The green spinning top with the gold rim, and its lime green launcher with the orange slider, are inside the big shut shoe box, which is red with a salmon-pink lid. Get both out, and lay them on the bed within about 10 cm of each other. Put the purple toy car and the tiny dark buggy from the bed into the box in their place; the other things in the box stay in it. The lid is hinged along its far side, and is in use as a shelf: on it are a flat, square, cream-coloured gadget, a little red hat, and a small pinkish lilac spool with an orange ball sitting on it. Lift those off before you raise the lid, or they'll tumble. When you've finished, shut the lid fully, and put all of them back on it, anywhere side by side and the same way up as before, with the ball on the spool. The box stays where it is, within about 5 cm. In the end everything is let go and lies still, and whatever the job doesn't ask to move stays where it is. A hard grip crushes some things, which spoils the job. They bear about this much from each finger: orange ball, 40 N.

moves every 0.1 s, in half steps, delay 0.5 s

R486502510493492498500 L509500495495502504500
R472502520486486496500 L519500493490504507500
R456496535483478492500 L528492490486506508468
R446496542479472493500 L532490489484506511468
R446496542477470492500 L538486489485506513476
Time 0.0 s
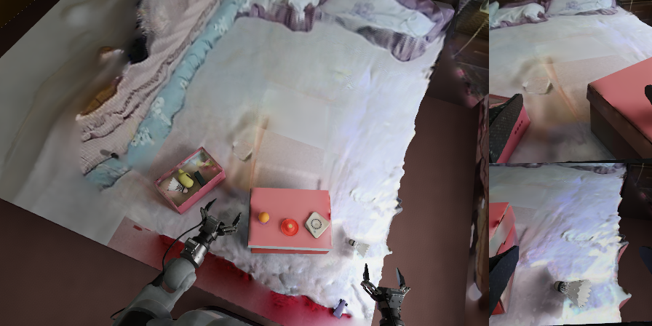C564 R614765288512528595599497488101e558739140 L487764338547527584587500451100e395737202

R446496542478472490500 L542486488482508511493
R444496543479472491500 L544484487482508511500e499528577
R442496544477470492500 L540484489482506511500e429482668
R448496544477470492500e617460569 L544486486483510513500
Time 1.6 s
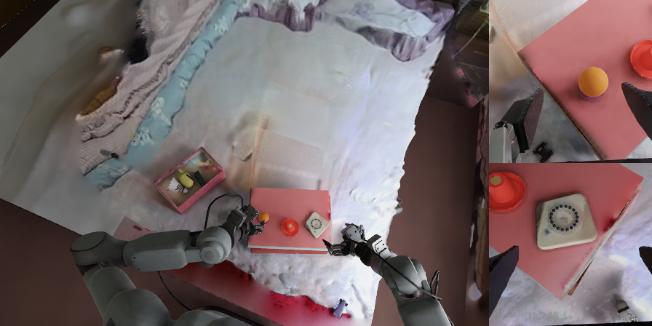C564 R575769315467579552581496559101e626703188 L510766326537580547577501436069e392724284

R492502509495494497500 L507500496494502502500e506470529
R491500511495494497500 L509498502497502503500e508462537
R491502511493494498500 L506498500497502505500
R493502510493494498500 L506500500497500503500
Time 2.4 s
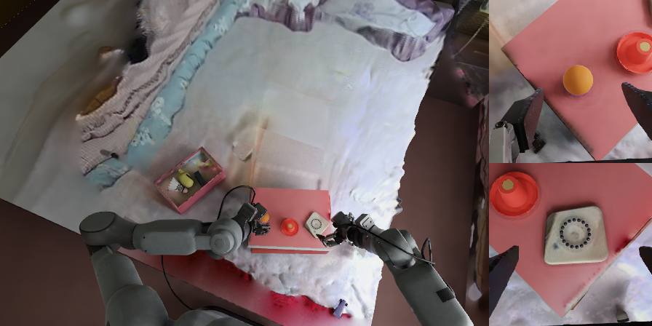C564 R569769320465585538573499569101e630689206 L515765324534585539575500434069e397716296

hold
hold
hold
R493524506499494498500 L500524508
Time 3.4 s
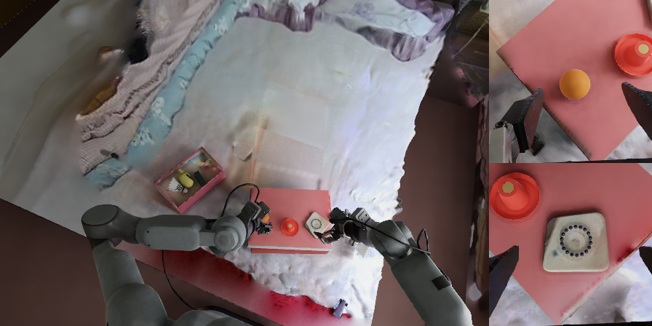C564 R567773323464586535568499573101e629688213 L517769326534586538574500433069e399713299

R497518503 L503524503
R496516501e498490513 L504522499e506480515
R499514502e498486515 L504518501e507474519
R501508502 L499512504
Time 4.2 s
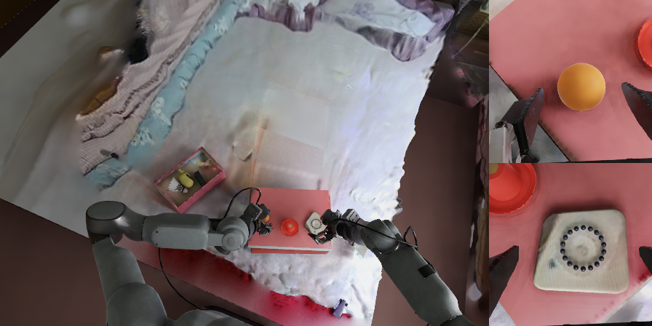C564 R565784324462586533566500575101e628688220 L518783328534586537575500434069e400711302

R498508501e498482515 L501506502
R501504502499498498463 L499506502500500500462
R501502502499498498463 L500502500500500500462
R501500502500498500473 L500500500500498500472
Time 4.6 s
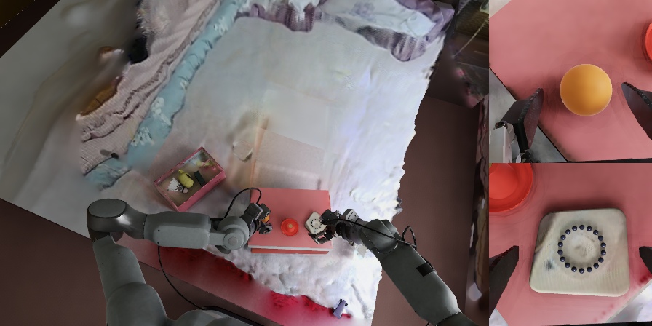C564 R565785325462587533566500575101e628687221 L518786329533586537575500434069e401709303

R497502497500498500485 L500500500500500500490
R499502496500500500485 L502500499500500500490
R499502496500500500485 L500500500500500500490
R499502496
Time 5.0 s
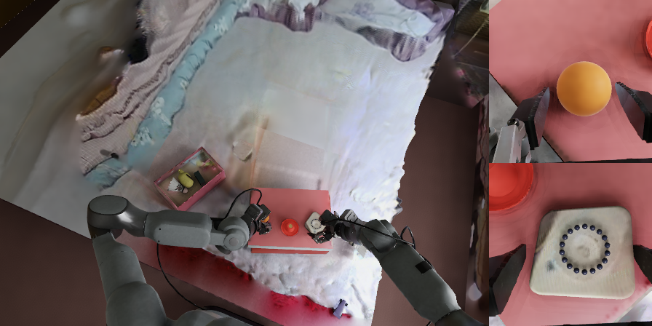C564 R565786325463587533566499575080e628685223 L518786329533587537575500434041e402707304

R499502496
hold
hold
hold
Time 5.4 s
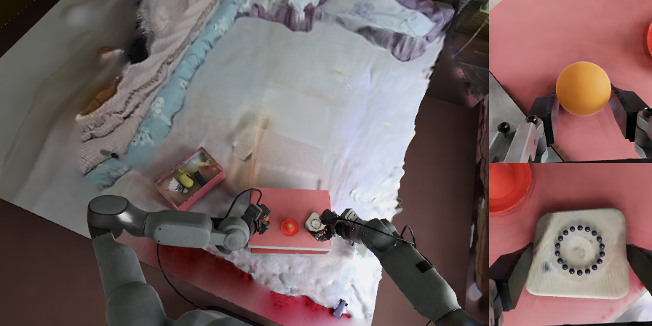C564 R565786325462587533565499576080e628684223 L518786329533587538575500434041e401707304

R502480493 L499476496500502500490
R505458488 L496454493500506500490
R509452473502496499490 L497444476502514499490
R508460454504492501490 L496448457502518499490
R507472444502492499490 L498456449499520498490e478454502
R504480441500494500490 L498478442499520498490e482460501
R503484439502494501490 L494500435502520499490
R506490434502492501490 L495510423500522500490
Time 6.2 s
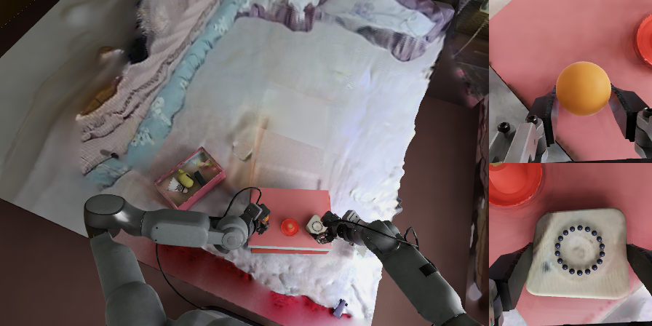C564 R566781321462587532564500577080e629683218 L517780327535587536572500430041e399704304

R504498434502492499490e503484443 L495520423499522502490
R503504437502494499490 L495528424499520502490e499492502
R503508437500494500490 L495530424498520501490e502490506
R501522444500492500490 L497536432498522501490
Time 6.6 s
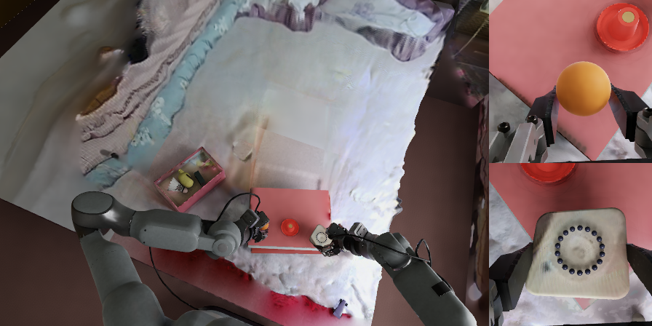C564 R568778307460587530560500580080e631679206 L517775315541586531561500421041e395698304

R499536452502492501490 L497546438499522502490
R499546452501494502490 L496552441499520502490
R498556465500494500490 L499560446499520502490
R494564479500494500490 L500568456499520502490e523504516
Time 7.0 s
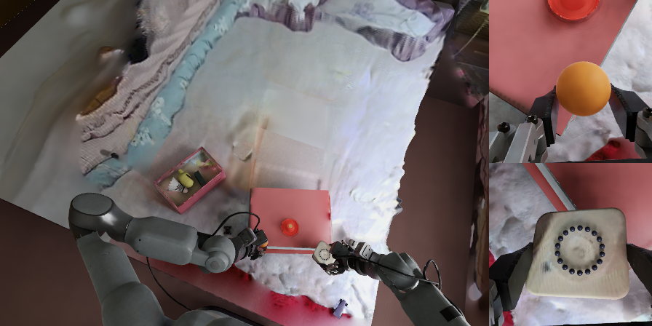C564 R569780292459587527556500583080e631678195 L517779300545586525548500412041e394698303

R498568484500494500490 L499570461498520501490e529500521
R500570492499494498490 L499570475499520502490
R500572500499494498490e499536534 L501574483499520504490
R497568505502494499490e497540532 L504572491501518502490
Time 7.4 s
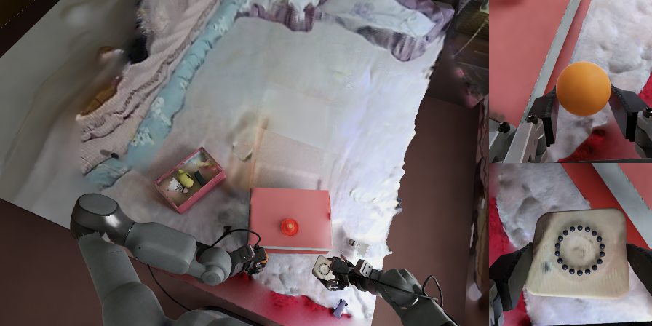C564 R568789282457586526551500586080e631679191 L517788289548586518534501406041e396699303

R502540506 L498548492501510502490
R502534508500498500490 L497542497501508502490
R499536513 L505542496500510500490
R501538510501498498490 L500544500501510502490e527504513
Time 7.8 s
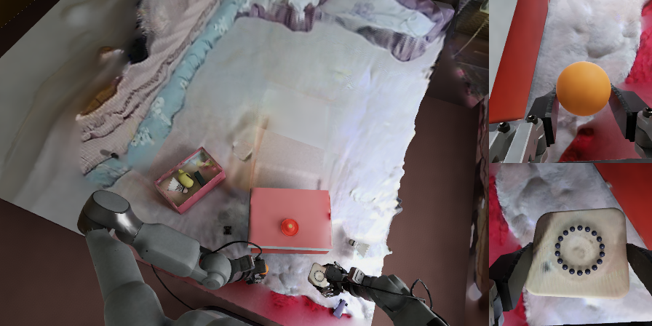C564 R566804279456587523547500589080e631683196 L519802283550586509519500402041e400701306

R502532508 L500536500501508502490e525500514
R501524510502498499490 L501528502501506502490
R503516510 L501520502
R505512509 L501516502
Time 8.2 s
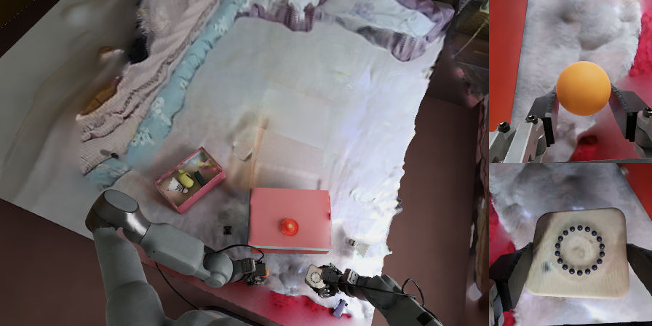C564 R565813280455586522545501589080e631688201 L519811281550586505511500401041e405704308

R503512510 L502516499
R501512510 L501516498
R501512510 L499516498
R503512510 L499516498
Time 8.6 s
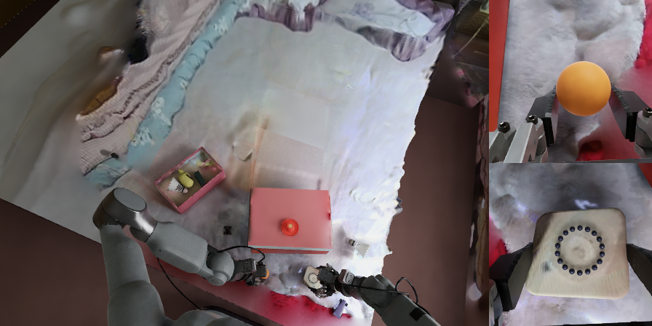C564 R565818279455587521544500590080e630691205 L520817281550587503507500400041e408705309

R503508510 L499512498
R503502510 L499506498
R503498510
R503498510
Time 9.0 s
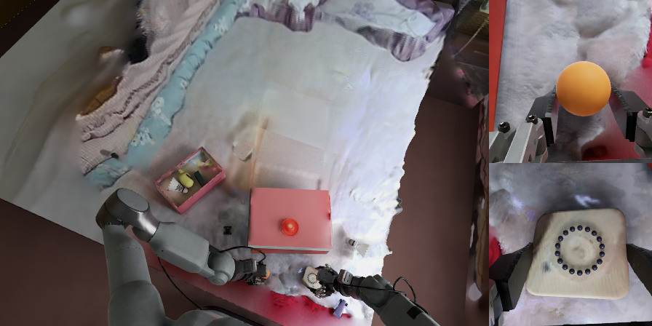C564 R564821280455587522544500590080e630692206 L520820281550587503507500400041e410706310

R503498510
R503498510
R502498508
R502498508
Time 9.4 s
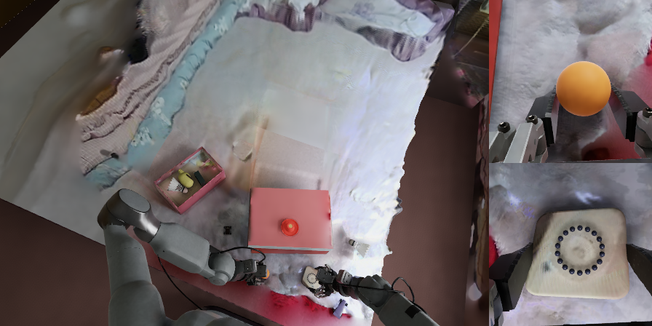C564 R564822280455587522543500590080e629693207 L520821281550587503507500400041e410707309

R502498506
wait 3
R500500500500500500521 L500500500500502500528
R500500500500500500521 L500500500500502500528
R500500500500500500517 L501498504500500500521
R500500500500500500505 L501498504500500500507
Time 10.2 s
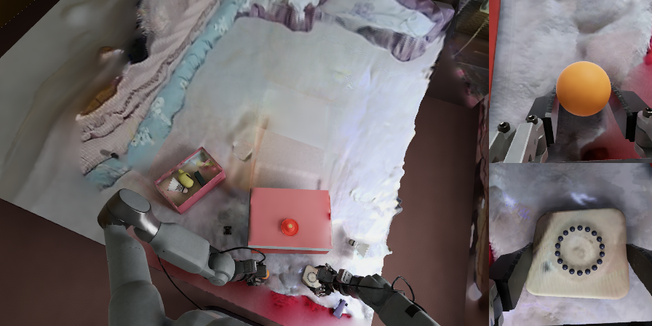C564 R565822281455587522544500590080e629693207 L520821281550587503507500400041e410707310

R502490499 L494470502
R503482497 L485440500
R503486497 L489450499
R507470494498500501492 L492446500510504497500
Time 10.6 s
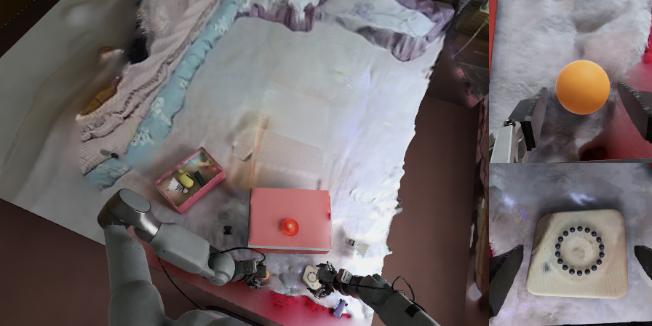C564 R565822281455587522544499590099e630693207 L520822281550587503506500400067e409705309

R510450493498502501492 L484434501516506499500
R511434501501506498495 L486440496523510500496
R506428500499506498500 L491458496527512501500
R500444500 L491476492519508501500e514484513
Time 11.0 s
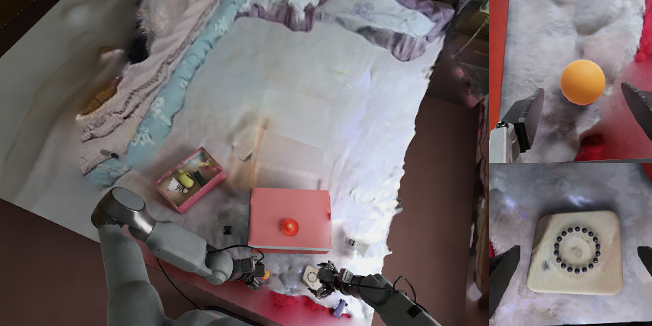C564 R565820281455587522544499590099e630691205 L518814281550587503506500400068e406702309

R500444508502504499500 L493476496519510501500e519482517
R498436509499506498500e500490465 L488472503527512501500
R495444512 L489478499521510500500
R488448516500504500500 L488482495519510501500e521486517
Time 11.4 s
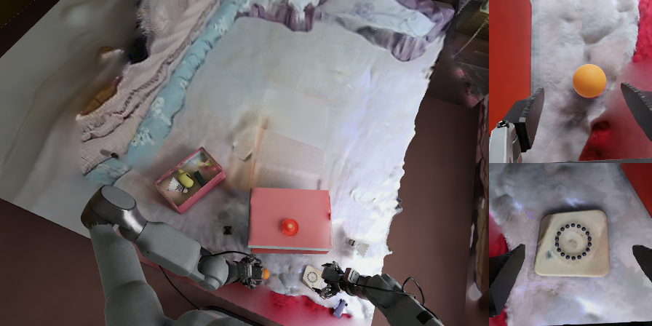C564 R568808280457588522547500588093e631687199 L515804282550585515500517401066e403698309

R488442518498506499500 L488476508527512501500e531482520
R488448522501504498500 L490482501520510503500
R484454525501504498500 L487484504520508503500
R479450529498506499500 L485478513527512501500e530486517
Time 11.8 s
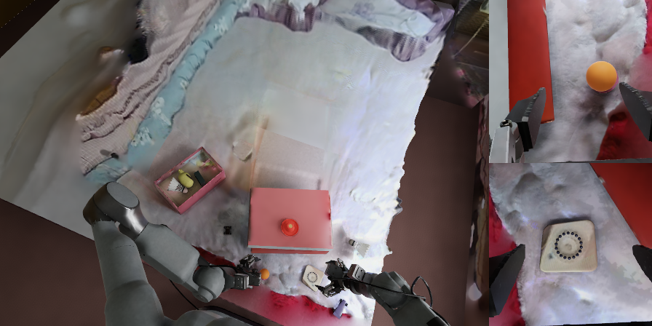C564 R568797282459588524549500587093e631683194 L513799283551582525494533406065e406696311

R482456530 L485488504519510501500e540480522
R476460534502502499500 L486490510520510503500
R470462540499506498500 L485486519528510503500
R471466535 L485490513520508503500e535490515
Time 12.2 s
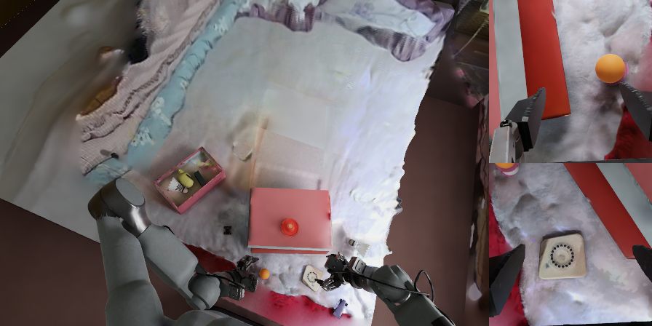C564 R566788286461589524554500584093e631682194 L511794286553577536488549414065e410694314

R469472538499502498500 L482498511520508503500e545488518
R467472545499506498500 L486492525527512501500
R472474541502504499500 L484500517520510503500
R474480541499504498500e493448564 L483500519522508504500
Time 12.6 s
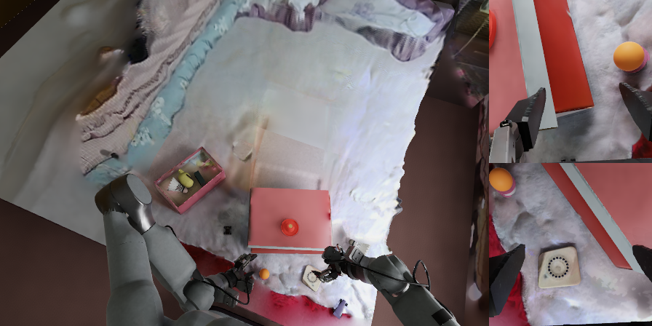C564 R562779294463590525557501582093e631681199 L509791290556569546482564426065e416692317

R470480548497506497500e487428585 L485496527528510503500e518508503
R480480541500504494500 L484504517521508502500e518506503
R487490535501504496500 L486506516520510503500
R482494530498504499500 L488506516519510501500
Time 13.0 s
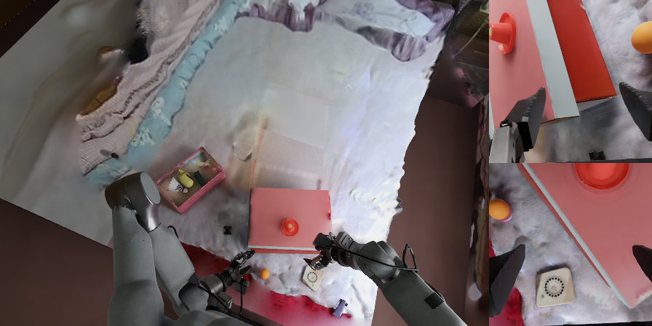C564 R555773301464590526560500580093e631679209 L506790293558562552477574437065e421691319

R482494532e483466549 L487506518517506501500
R489496526501502498500 L489506513513504502500
R493502519501504496500 L494504508511504501500
R491506513e486474531 L495504505509504502500
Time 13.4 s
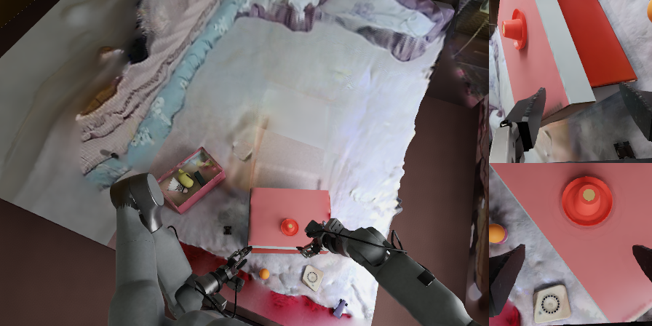C564 R549769310467590527563500578093e628671221 L504789298562553558473584453065e423693319

R489504513e482464532 L495504504507504502500
R499504513 L495502505507504502500
R498506513499502498500 L496502507506502500500
R495506512e482474526 L496502507506502500500
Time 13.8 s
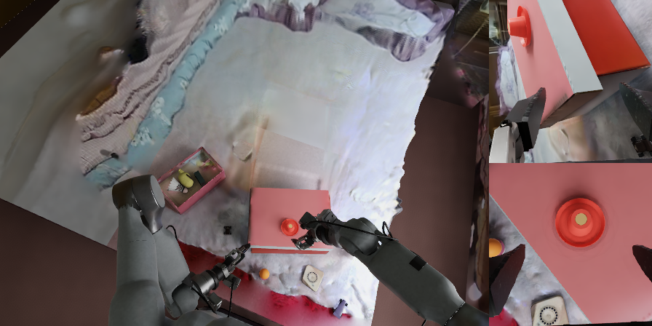C564 R546768315469591527565499576093e625666229 L502789301564547561471588463065e424694319

R493506510498502501500e480464526 L495504505507502502500
R504504507 L496504501
R505502503
hold
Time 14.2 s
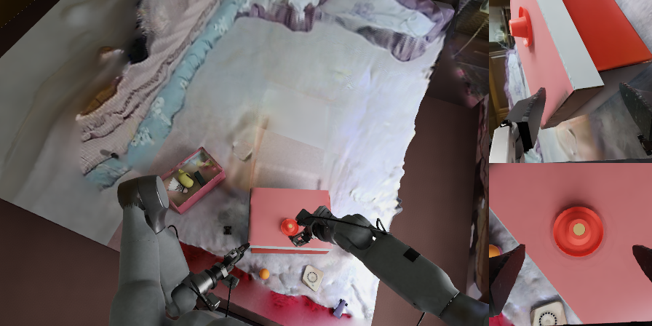C564 R544769318469591527565499576093e623661234 L501789302565544562470590468065e427695320

hold
hold
R497528503 L515510515
R493550506 L527516528
